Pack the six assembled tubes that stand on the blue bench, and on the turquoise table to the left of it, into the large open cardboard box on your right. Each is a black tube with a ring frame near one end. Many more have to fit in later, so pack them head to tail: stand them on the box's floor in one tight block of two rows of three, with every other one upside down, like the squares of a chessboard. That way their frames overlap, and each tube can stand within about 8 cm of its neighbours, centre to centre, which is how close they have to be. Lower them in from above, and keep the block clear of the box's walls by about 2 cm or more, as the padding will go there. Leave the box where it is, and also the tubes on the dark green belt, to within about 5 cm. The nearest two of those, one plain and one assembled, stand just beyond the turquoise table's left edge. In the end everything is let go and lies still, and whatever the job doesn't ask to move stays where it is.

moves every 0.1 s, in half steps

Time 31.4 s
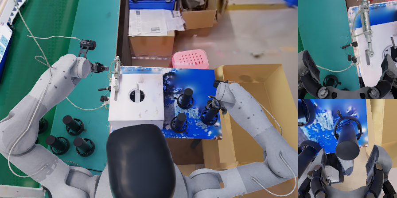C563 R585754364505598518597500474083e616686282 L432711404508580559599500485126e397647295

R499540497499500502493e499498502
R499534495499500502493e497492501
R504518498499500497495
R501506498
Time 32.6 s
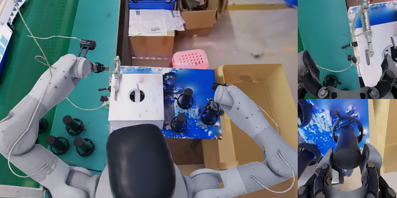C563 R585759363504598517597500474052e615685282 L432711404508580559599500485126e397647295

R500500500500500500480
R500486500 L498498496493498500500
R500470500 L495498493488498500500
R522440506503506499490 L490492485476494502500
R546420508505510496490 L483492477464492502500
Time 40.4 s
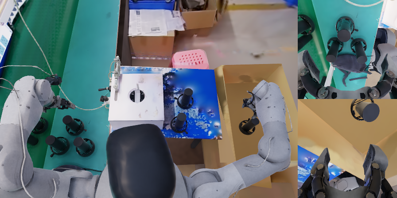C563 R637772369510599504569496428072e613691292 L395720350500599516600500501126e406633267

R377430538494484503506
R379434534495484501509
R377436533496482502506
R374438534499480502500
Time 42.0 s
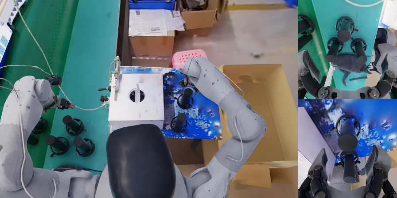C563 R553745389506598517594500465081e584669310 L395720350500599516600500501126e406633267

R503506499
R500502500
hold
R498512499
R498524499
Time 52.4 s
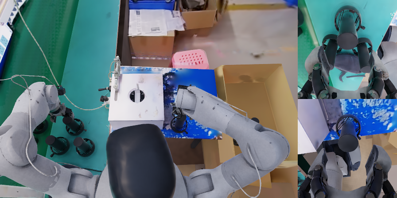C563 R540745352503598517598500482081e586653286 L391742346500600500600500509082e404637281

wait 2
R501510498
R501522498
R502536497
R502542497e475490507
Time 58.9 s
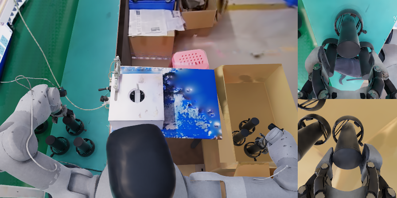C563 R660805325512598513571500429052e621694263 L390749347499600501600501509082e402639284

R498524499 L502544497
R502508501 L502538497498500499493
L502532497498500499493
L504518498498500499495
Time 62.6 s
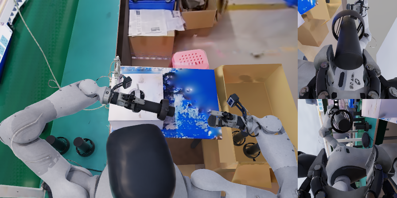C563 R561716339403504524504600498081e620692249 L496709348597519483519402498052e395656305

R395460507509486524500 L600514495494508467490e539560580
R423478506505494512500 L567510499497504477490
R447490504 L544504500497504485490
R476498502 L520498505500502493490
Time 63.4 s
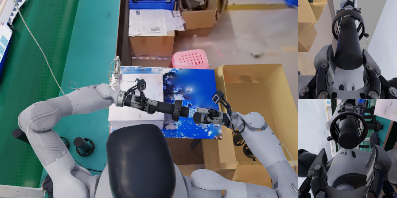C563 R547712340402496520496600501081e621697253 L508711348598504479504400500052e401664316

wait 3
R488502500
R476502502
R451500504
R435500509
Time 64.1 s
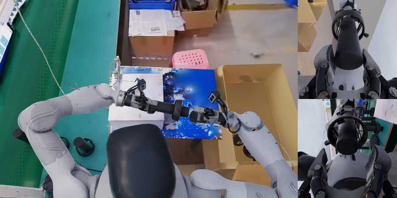C563 R541713342402496521496600501081e622698255 L508711348598504479504400500052e401664316

R441498506500498500495
R460496502500498500495
R481496501502498501460
R491500499501498503460
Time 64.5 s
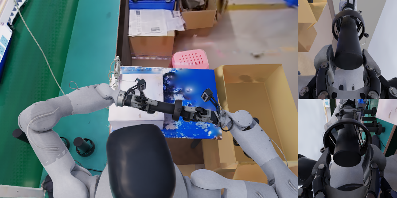C563 R535712343402496520496600501059e622702257 L508711348598504479504400500052e401664316

R497500501500500500467
R498500499500500500480e500492500
R498500499500500500480
R498502499500500500480
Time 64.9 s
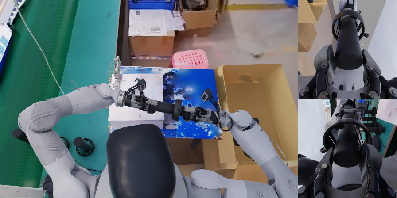C563 R535712343402495520495600501053e622701258 L508711348598504479504400500052e401664316

hold
hold
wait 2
L500502500500500500514
L500502500500500500510
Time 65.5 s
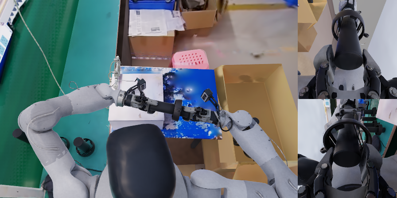C563 R534712343402495520496600501053e622701258 L508711348598504479504400500057e401664316

L500500500500500500507
hold
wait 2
R515498497 L486502504
R528500495 L474502506
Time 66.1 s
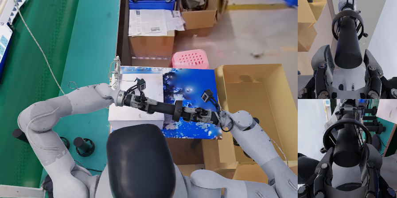C563 R536712342402495519495600501053e622699256 L507711348598503479504400500061e400664315

R562506492496504495490 L449500512
R588510488493506492490 L434498515
R616522490485516473490 L412504512499496511500
R630530489478522462490 L396512505497496521500
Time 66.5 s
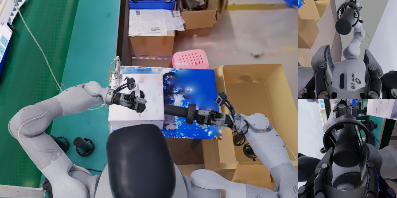C563 R554715339403509525507600493053e618688249 L493712350597509479509400501061e393664310

R635532490474526453490e450398455 L384520485494496538505
R630534489470528448490e445404471 L381530471493494553505
R629536488466528446490 L383528458493494561509e463454403
R628530486468528447490 L387528456492494562506e474458409
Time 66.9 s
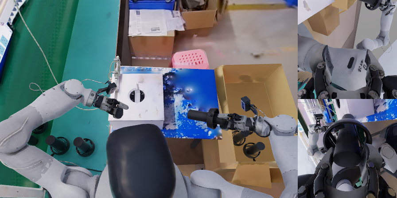C563 R580722336420548535538587469053e608670243 L469719344587544480546412508068e385655294

R629530484466526446490 L387526452491496560509
R631530481465526448490 L385528451490496561506
R631534481465526448490 L384530450490494561509
R633538477463524449490 L383528447491492560507
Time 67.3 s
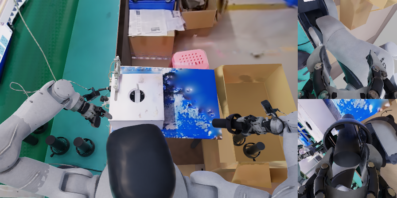C563 R606730332450581531557558442053e600659248 L446726333561576478579441515078e387646279

R630546478462524450490 L382528444490492559500
R629556477460524449490 L382526444490492559500
R618570475461520452490 L385528443492492558500
R609580475461518455490 L387532440493492556500
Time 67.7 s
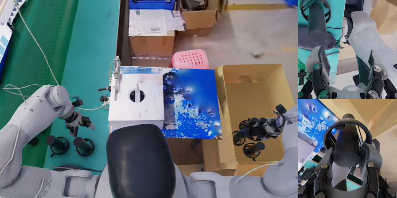C563 R631742328485598512560518422053e596654261 L422732323526593475595480522081e395639269

R579588478470514469490 L410540448493492544500
R555592485480508479490e526528547 L430544458495492534500
R526572492489504491490e529528521 L461542475496496519500
R506548497 L486534488499498506500
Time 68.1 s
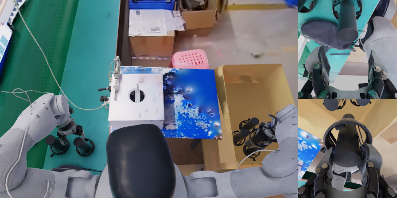C563 R640757325498600500557501418052e600658270 L410740316507596474596500526081e400636267

R503520499 L499520495
R502506497 L500508496
R504500498
R504500498
R504500498
R504500498
R504500498
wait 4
R502512501 L499512497
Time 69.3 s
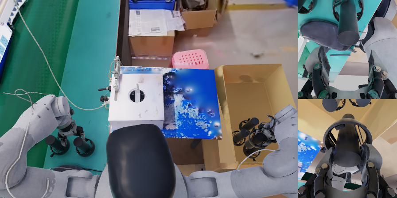C563 R641759325498600500557501418052e601659270 L410742316507596474596500527081e400636269

R501526503 L501524498
R497560501 L502534497
R495586501 L502538497
R490604497 L502540497
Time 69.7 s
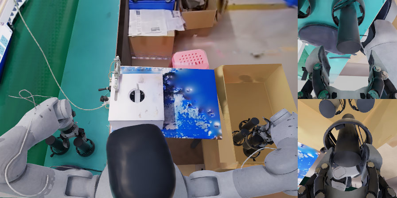C563 R641772326499600500557501418052e605664272 L410748316507596474596500527081e398638272

R492606498 L502542497
R495584497 L502536497497502501494
R495564497 L502530497497502501494
R499542502 L501516498
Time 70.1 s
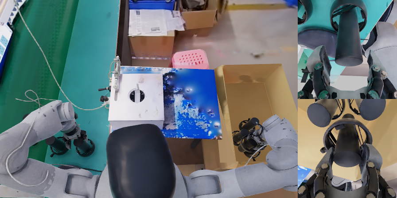C563 R641787325498600500557501418052e610672276 L410755316507596473596501526076e397639277

R497536501 L501504498
R499536502
R498542499
R497552498e521540500
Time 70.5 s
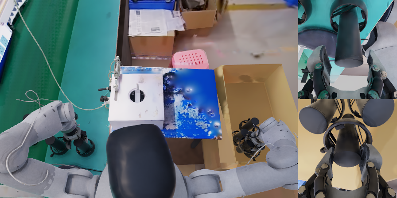C563 R641795325499600500557500418052e613677277 L410755315507596473597501526076e396639277

R497560501e522546501
R495556501
R497546501
R497528501
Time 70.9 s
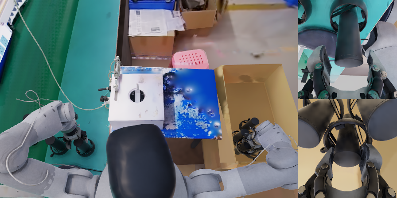C563 R640805325498600499557501418052e616685277 L410755315507596473597501526076e396639277

R497516501
R499506502
hold
hold
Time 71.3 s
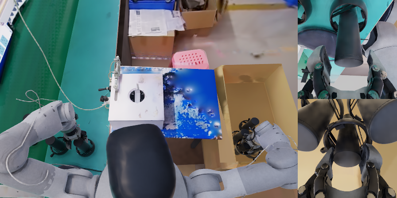C563 R640806325498600499557500418052e617686278 L410755315507596473597501526076e396639277

hold
R499500502500500500514 L500500500500500500460
R499500502500500500511 L500500500500500500460
R500500500500500500508 L500500500500500500467
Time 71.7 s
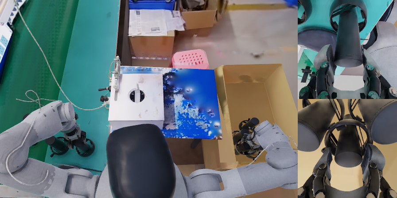C563 R640806326498600500557501418062e617686278 L410755315507596473597501526052e396639277

L500500500500500500479
L500500500500500500479
L500500500500500500479
R498486499 L500490500
R498470499 L500478500
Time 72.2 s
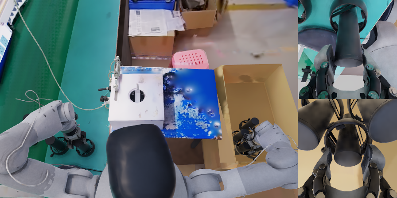C563 R640805325498600499557500418062e616684277 L410754315507596473597501526052e397639276

R499444502 L503454502501500498490
R502426501 L505438503
R484406507507496508500 L532428512502504485490
R466394511512492516500 L560424516502506473490
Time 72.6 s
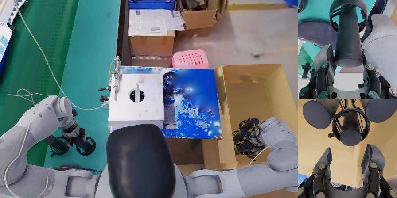C563 R638790326494600501558505419062e612675274 L415742315514595472597493525052e398637270

R437390517523486529505 L587428522501510462490
R414392522528484539505 L600436523503512455490
R398400525532482544509 L607446527503514451490
R395404527534480545506 L610452529501514450490
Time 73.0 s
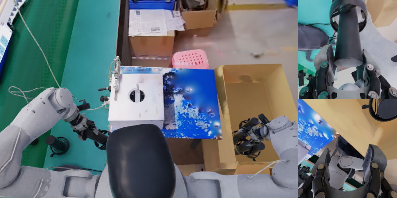C563 R619769331465592518562537431070e609668262 L436729320541586470591462516052e393640271

R391408525534482545509 L611460531499514449490
R391410525534482545506 L613464532499514449490
R388410523534482545509 L613468537499512449490
R388408523534482545506 L613472540501512450490
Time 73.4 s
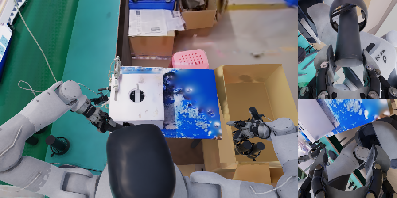C563 R597750336435569531552570451079e611671253 L459721327566566466573432509052e389647284

R390406520535480548500 L612476541501512450490
R390404515534478549500 L613476544501512450490
R395400511535476552500 L612478546500510452490
R397396508536474553500 L611480547498510451490e526564600
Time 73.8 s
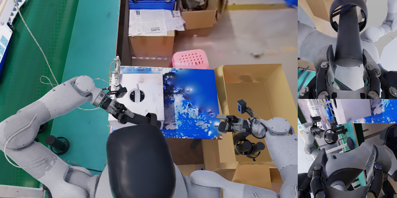C563 R578733338414538533530592474081e614678248 L479716335581544461548413503052e392654299

R399398504536474553500 L611482547499510449490e535576600
R397402503535472552500 L612482550499510449490
R403430504523480536500 L598484542500510456490
R410456508513488521500 L582488538500508463490
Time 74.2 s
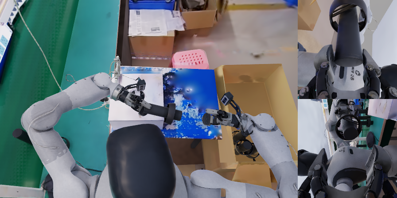C563 R556714340402499522499600499081e620691252 L502712344588512454514401500052e402669319

R433478505507494508500 L556492527501504475490
R450492503 L536494518500502484490
R476498502 L516496509500500493490
R492498498 L505498503
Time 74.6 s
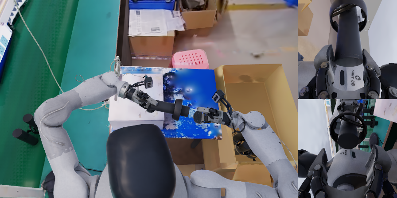C563 R548712341402496520496600501081e621694254 L508711347588504453504400500052e407675324

R498500499
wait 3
R488500500
R477500503
R454498508
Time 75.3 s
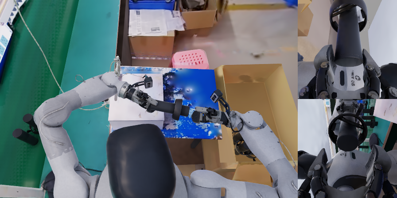C563 R544712342402497520497600500081e621695255 L508711347588504453504400500052e407675324

R437498510500496500500
R444496505502496501495
R463494504502498501495
R482498503500500500460
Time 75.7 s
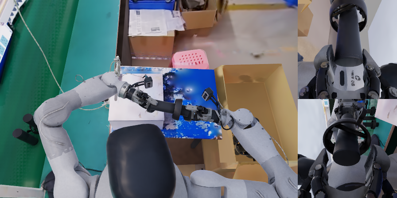C563 R535712344402497519497600501072e622700259 L508711347588503453504400500052e407675324

R493498500499500502460
R498500499500500500467
R500500500500500500480
R500500500500500500480
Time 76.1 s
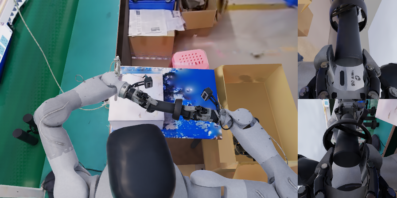C563 R535712344402497519497600501053e622701259 L508711347588503453504400500052e407675324

R500500500500500500480
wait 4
L500500500500500500514
L500500500500500500510
L500500500500500500507
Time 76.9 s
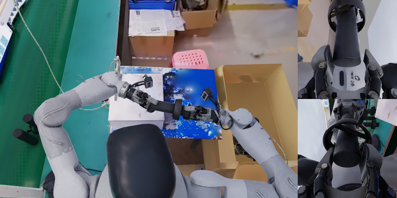C563 R535712344402497519497600500053e622701259 L508710347588503453503400500061e406675324

hold
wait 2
R511498497 L485502503
R524500495 L471500506
R551504495 L445500512
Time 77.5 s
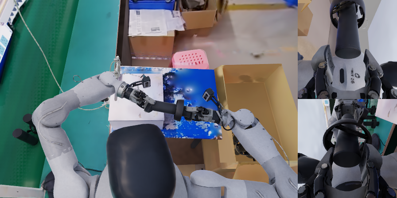C563 R538712342402496518496600501053e622698257 L504711348588503453504400500061e404674322

R576506493498502496490 L428500517
R602518499492510482490 L406512515508486518500
R616528502489516471490 L391526509513474537500
R623536506485520462490 L382522501516468548505e410438395
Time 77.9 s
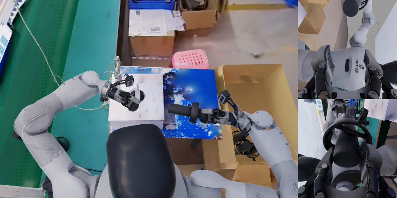C563 R558716341404511524510599494053e619687252 L484715351591523464522403495062e392668312

R624540509481522457490e470430480 L383522495515468555505e420444385
R624540509480524454490e468430491 L378510492512472555509
R624542509478524450490 L371504493510478559506
R622538508478522450490 L363496498504484558509
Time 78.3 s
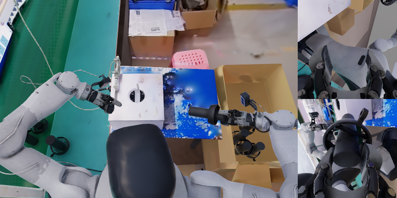C563 R582725343418546534540589476053e613675250 L459719349577561482561421496071e382658293

R622534508480522450490 L360488498497490554507
R624534504479520451490 L358486499495494548509
R625534503477520452490 L358486495495496545506
R625534503475518456490 L359492484496496544500
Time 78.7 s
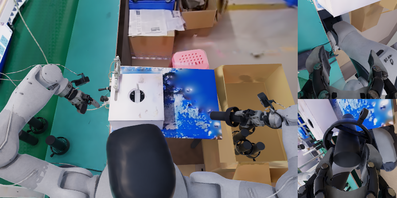C563 R607733343443575533562566457053e608667255 L430718347552583481585447501080e383652284

R623532503476516457490 L361498478497496542500
R623534503474514460490 L367510463500494539500
R624536502473514462490 L351522450504490546500
R624540502472514464490 L373534436507492536500
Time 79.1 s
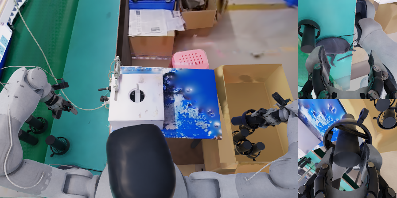C563 R631740343470593522571538441052e606665268 L402721340527595484596474503080e392641275

R622542501472512464490 L387542431512492532500e516476424
R616548502472512465490 L396552424514490529500e523478419
R615554501471512467490 L395558417514490529500
R590560501476508477490 L419562424513492521500
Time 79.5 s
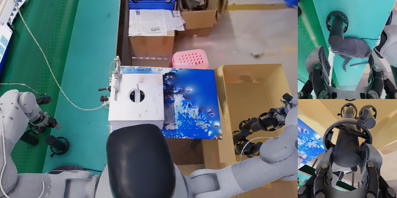C563 R654750344493600506572509431052e606670284 L380732326506600495600494506080e395638261

R567560499482506483490 L438562435513492517500
R535548499490504490490 L466550460507494508500
R514534499496502495490 L490538478
R503516499 L499520495
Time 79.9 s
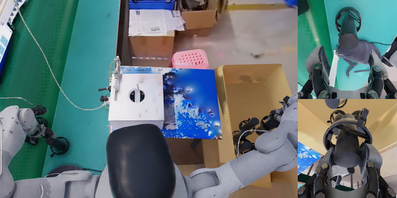C563 R660759343499600499570501429052e607676290 L374741320500600500600500509080e394639255

R501506498 L500510496
hold
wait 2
R502512501 L501504498500506500500
R502526501 L501506498500512500500
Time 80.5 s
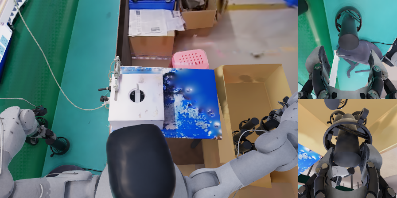C563 R660760344499600500570501429052e608677291 L374742319500600500600500506080e394639255

R499562497 L500510500500526500500
R499586497 L500514500500536500500
R497604494 L503516502501532498500
R498606496 L503516502501524498500
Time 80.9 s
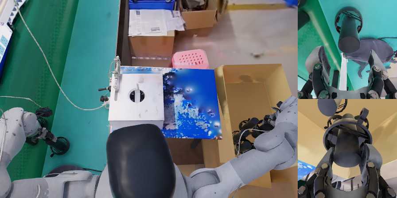C563 R660777344499600500570501429052e610683293 L374745319500600500599500484080e391641255

R496586495 L502520501500520500500
R498564496e512538502 L503526499500518500500
R500544500e512530500 L504536498501510498500
R499536502 L504542498
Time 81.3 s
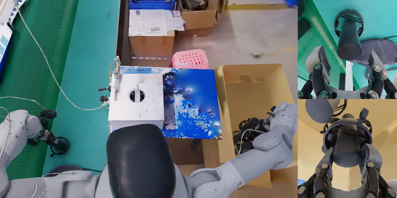C563 R660789343499600499570500429052e612691294 L374751320500600501597500475080e388643256

R502536501 L502538497498500499495
R503542499 L501532498498500499495
R501552498 L501518498
R501558498 L501506498
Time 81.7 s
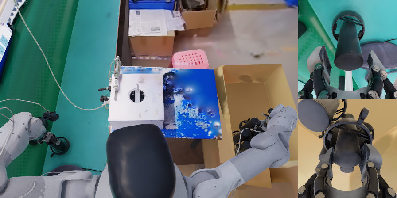C563 R660798344499600500570501429052e612696296 L374756319500600500597500475076e385645258

R500556496
R500548496
R501530498
R503516499
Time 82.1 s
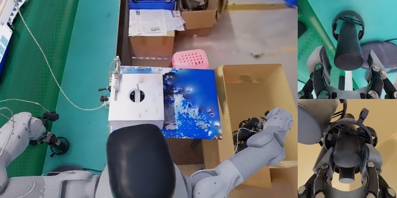C563 R660806343499600499570500429052e612702298 L374756319500600500597500475076e385645258

R503506499
hold
hold
hold
